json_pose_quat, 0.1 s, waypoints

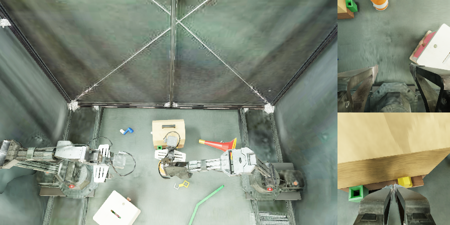R 153 -4 73, 69 -8 -71, -11 -99 1, 0. L 1 255 233, -1 -28 -96, -100 1 1, 51. Camera -229 12 1245, 45 0 -89, 2 -100 1
{"right": {"position": [0.153, -0.004, 0.073], "rotation": [0.025, 0.925, -0.049, 0.377], "gripper": 0.000}, "left": {"position": [0.001, 0.255, 0.233], "rotation": [0.104, 0.698, -0.702, 0.097], "gripper": 0.051}}

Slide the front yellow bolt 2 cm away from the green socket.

{"right": {"position": [0.154, -0.004, 0.081], "rotation": [0.019, 0.925, -0.047, 0.377]}, "left": {"rotation": [0.104, 0.699, -0.701, 0.100]}}
